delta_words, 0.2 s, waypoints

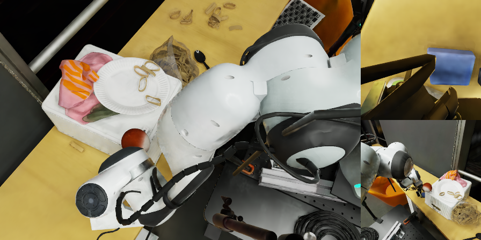R -173 918 198, 1 95 31, -100 4 -9, 88. Camera 945, 0 91 41, 100 0 0

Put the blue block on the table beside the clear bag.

R left 5 down 12 away 3 tipleft 1 close 40
